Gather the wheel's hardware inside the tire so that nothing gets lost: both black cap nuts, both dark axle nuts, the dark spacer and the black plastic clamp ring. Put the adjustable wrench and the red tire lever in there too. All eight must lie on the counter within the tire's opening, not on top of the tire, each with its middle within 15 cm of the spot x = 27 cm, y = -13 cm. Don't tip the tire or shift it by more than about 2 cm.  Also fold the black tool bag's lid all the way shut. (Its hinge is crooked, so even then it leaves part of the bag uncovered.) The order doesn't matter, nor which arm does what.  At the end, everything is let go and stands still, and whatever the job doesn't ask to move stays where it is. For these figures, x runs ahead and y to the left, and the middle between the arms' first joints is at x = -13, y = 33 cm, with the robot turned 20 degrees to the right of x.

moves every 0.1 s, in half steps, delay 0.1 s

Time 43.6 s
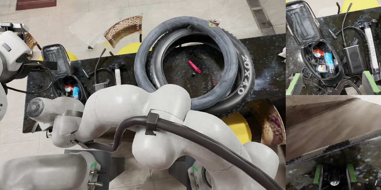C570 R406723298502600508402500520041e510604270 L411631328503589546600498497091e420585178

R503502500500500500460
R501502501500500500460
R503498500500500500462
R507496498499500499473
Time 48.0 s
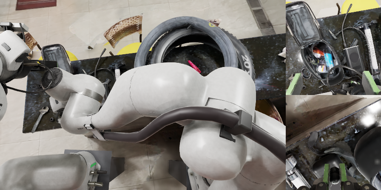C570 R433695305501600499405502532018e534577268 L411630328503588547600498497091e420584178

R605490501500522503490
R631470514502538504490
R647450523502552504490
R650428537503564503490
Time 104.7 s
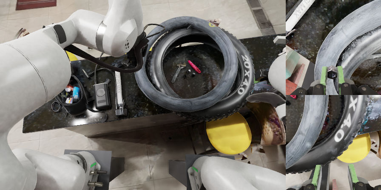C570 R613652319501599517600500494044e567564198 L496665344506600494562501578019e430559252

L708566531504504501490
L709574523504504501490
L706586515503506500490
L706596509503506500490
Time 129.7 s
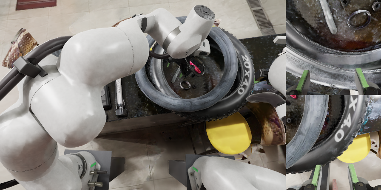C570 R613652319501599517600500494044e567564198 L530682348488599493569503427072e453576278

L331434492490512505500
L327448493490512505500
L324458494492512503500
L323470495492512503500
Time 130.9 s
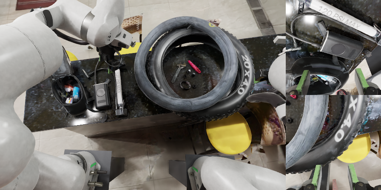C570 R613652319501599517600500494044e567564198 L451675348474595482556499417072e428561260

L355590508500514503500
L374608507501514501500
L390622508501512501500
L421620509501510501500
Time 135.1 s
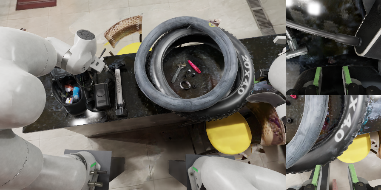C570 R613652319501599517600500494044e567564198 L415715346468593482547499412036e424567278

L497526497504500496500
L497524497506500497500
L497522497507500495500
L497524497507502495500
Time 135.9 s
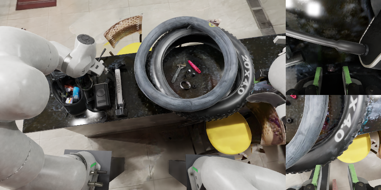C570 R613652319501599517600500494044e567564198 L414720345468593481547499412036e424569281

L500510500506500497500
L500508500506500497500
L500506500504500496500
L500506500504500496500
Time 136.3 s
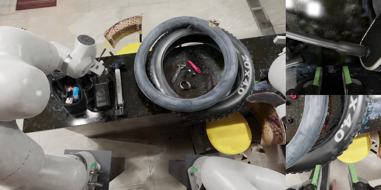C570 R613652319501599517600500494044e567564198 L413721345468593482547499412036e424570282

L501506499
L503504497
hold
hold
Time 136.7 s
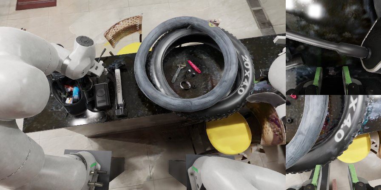C570 R613652319501599517600500494044e567564198 L413722345469594483547500412036e424570282

hold
hold
hold
L500496500500502500465
L500496500500502500465
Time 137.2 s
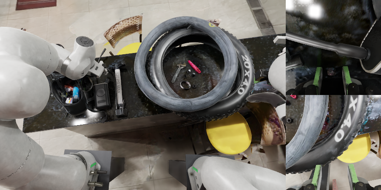C570 R613652319501599517600500494044e567564198 L414722345470594483547500412034e424570282

L500496500500502500468
L500496500500502500478
L500496500500502500487
L500496500500502500488
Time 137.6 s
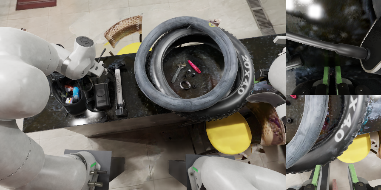C570 R613652319501599517600500494044e567564198 L414722345470594483547500412013e424570282

L504490501500502500488
L509486502500500500488
L517474505
L524464506
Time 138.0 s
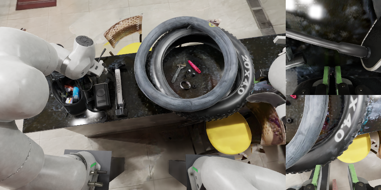C570 R613652319501599517600500494044e567564198 L414721346470594484547501412013e424569281

L540444510
L553428510
L573404518496496499490
L589388527496494499490
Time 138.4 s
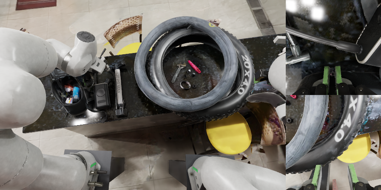C570 R613652319501599517600500494044e567564198 L418714348470594486547502412013e425567276

L606378532496492499490
L620374534499490499490
L635382537499488499490
L640388536499484499490
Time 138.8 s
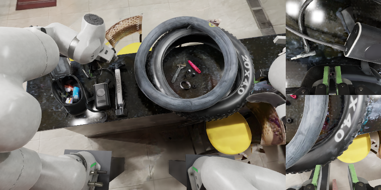C570 R613652319501599517600500494044e567564198 L433697353472595487549502413013e427564269

L649400536499478499490
L655410539499476499490
L662422537500472497490
L667434539500472497490
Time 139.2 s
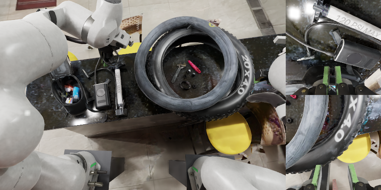C570 R613652319501599517600500494044e567564198 L454680358474596488554504416013e430563267

L674448538498468496490
L679458536498466496490
L684470533498464496490
L687478530500464494490
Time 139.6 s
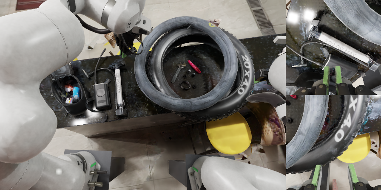C570 R613652319501599517600500494044e567564198 L481668363480597490565506425013e436566272

L692490524500462494490
L695498518501460493490
L694512510501456493490
L694524504501454493490
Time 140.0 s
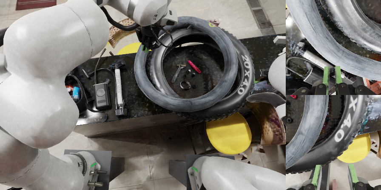C570 R613652319501599517600500494044e567564198 L504665365485598492575506435013e444572278

L689540495501454493490
L688554488501454493490
L680572478502454491490
L676588474505452491490
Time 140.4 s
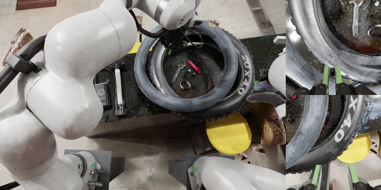C570 R613652319501599517600500494044e567564198 L533670363491599494588505453013e455581283

L664608469507454490490
L651622465507456490490
L630640465505460491490
L612650467507462493490
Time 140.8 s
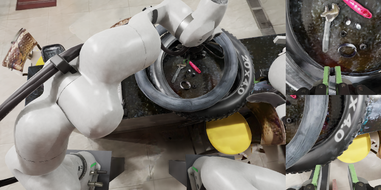C570 R613652319501599517600500494044e567564198 L553683357496600496595503468013e464589285

L587652476505468494490
L567650483506474497490
L546632494504480498490
L534614501503484500490
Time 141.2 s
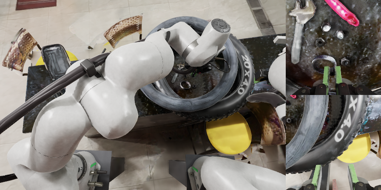C570 R613652319501599517600500494044e567564198 L564704351500600498598500480013e472598286

L524588509503488500490
L520570510503490500490
L517552511503490500490
L516542509503492500490
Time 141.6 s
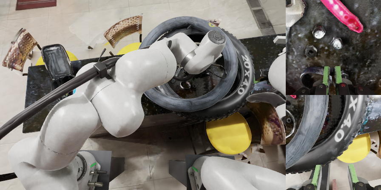C570 R613652319501599517600500494044e567564198 L566716350500600498598500483013e475604287

L514534508503492500490
L513530507503492503490
L513526507503492503490
L514524505503494503490
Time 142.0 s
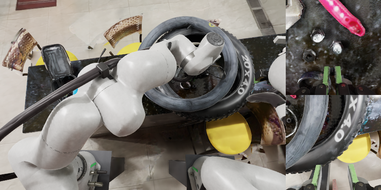C570 R613652319501599517600500494044e567564198 L566718350501600499599499483013e476605288

L513522504501494501490
L512522505501494501490
L512520505501494501490
L512520505501494501490
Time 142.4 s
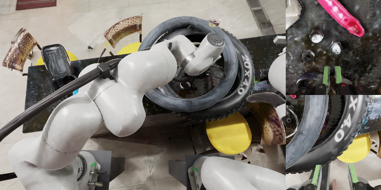C570 R613652319501599517600500494044e567564198 L567718350501600499599499483013e476606288

L510520504501494501490
L506514503
L503508503
hold
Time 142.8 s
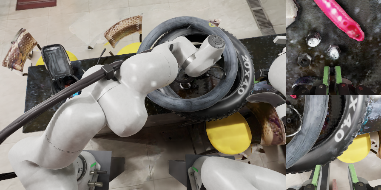C570 R613652319501599517600500494044e567564198 L568721351500600500599500486013e477608288

L499496501
L497494500
L497496497
L496498496
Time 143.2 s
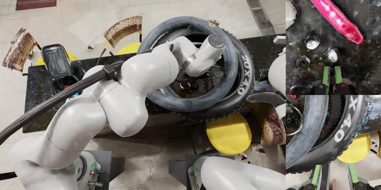C570 R613652319501599517600500494044e567564198 L569721351500600500599500486013e478609288

L496498496
L496498496
L496498496
L496498496
L496498496
L496498496
L496498496
L496498496
L496498496
L497498497
L497498497
L497498497500500500528
L497498497500500500528
L497498497500500500528
L499498499500500500519
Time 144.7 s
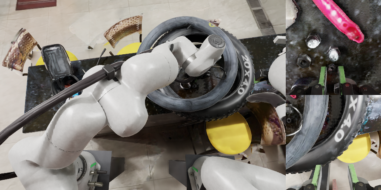C570 R613652319501599517600500494044e567564198 L568721351500600500599500486031e477609288

L500500500500500500510
hold
hold
hold
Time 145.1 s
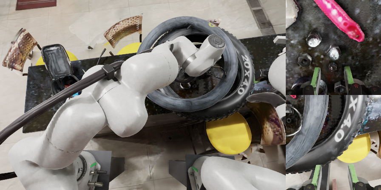C570 R613652319501599517600500494044e567564198 L568721351500600500599500486041e477608288

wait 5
L499480501
L497458503
L483418509500492500500
L468388514499486499500
L436366525496474499500
L409358534494464497500
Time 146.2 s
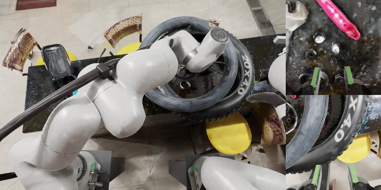C570 R613652319501599517600500494044e567564198 L567710353500600501599500490041e475603287

L381370538493452496500
L364384541491446495500
L352404538490440493500
L346416535490436493500
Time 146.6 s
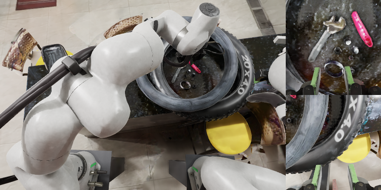C570 R613652319501599517600500494044e567564198 L551691363501600500599499513041e465589285

L341428528490434493500
L341436525491432492500
L340444521490432491500
L338448520490430491500
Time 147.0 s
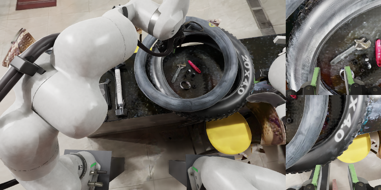C570 R613652319501599517600500494044e567564198 L527680371504600497589498545041e453578282

L338454517491430489500
L338460517493428490500
L339464513494428489500
L341468511494428489500
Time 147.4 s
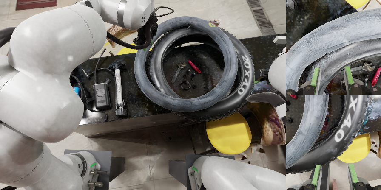C570 R613652319501599517600500494044e567564198 L500673376508600495567498574041e442571278

L340474508495428490500
L342478507497428489500
L343482505497428489500
L343484505500428489500
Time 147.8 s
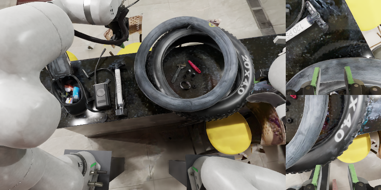C570 R613652319501599517600500494044e567564198 L473670378511599495536501593041e433566272

L344488504495434479500
L346490502492440471500
L343494500487444461500
L341498496484450455500
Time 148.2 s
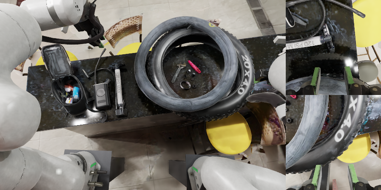C570 R613652319501599517600500494044e567564198 L446669378522597495501505600041e425563269

L342500491485456451500
L344502493486460450500
L345510494486462450500
L344514498486462450500
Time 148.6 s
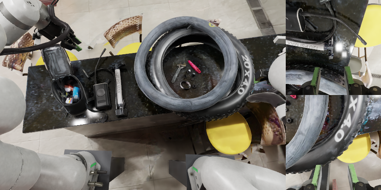C570 R613652319501599517600500494044e567564198 L420669374545589494477518596041e417564270

L342520504487462452500
L339524507487462452500
L337534506488462454500
L335542503488464454500
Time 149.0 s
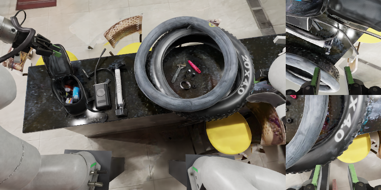C570 R613652319501599517600500494044e567564198 L396671368567574500461535585041e408568277

L342554501488466457500
L347562501490468458500
L370574503491472462500
L388582506493474466500
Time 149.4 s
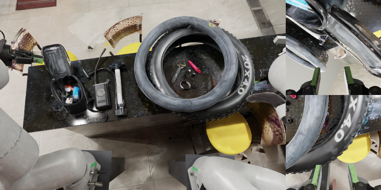C570 R613652319501599517600500494044e567564198 L371679362582555512454554570041e393579287

L427584515496482475500
L457582520498488482500
L483564528501496490500
L497548533503500494500
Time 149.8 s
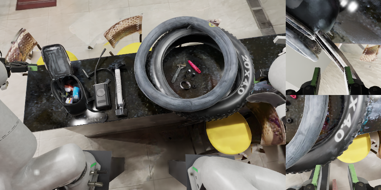C570 R613652319501599517600500494044e567564198 L363690359586547517453563562041e384589293

L499526531506502497500
L493512529507502498500
L490506526508500500500
L488504525508500500500
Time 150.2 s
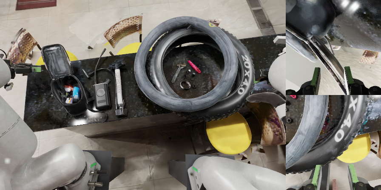C570 R613652319501599517600500494044e567564198 L364694361587546517455564562041e383592295

L488504522508500500500
L488504522508500500500
L489504517506502500500
L492506512
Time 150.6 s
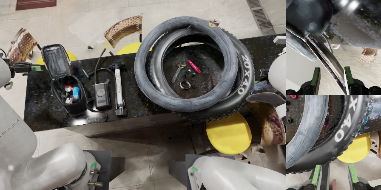C570 R613652319501599517600500494044e567564198 L363694363587546518454563563041e382593295

L497504506
hold
hold
hold
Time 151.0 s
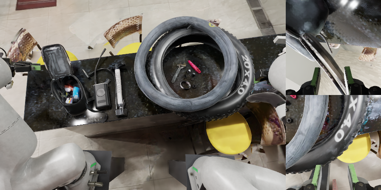C570 R613652319501599517600500494044e567564198 L362695364587545518455562564041e382595296

hold
hold
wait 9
L500498497500498500540
L500498497500498500540
